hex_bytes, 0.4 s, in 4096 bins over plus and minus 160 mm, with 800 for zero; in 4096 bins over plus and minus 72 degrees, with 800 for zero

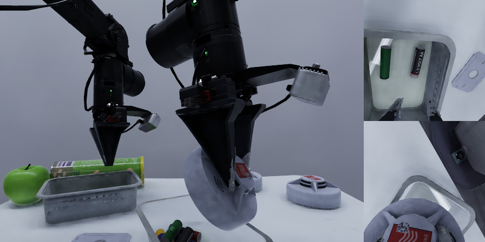R 58 65 250, 13 98 -12, -55 -3 -84, 44. L -142 88 439, 4 98 -20, 47 -19 -86, 20. Camera 183, 0 4 100, 100 2 0

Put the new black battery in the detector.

8027FF7F8800802803FFF8027B28C17F380883CC65
